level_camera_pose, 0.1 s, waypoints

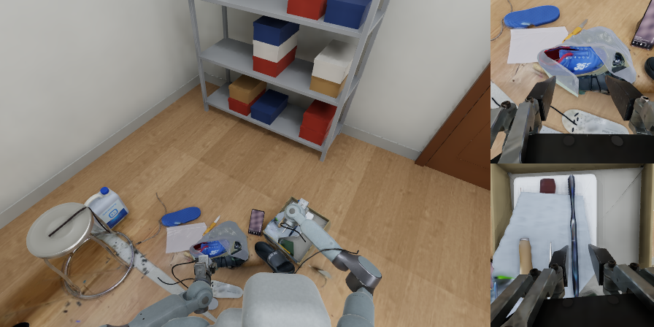R 293 1302 680, 25 91 32, 80 0 -61, 26. L -192 1269 458, -7 72 69, 100 0 9, 60. Camera 1548, 0 76 65, 100 0 0
R573826420525591532580500439026 L452817365493572569600500509060

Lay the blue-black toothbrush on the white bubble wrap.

R576816410521589540585503447039 L452817365494572569600500509060
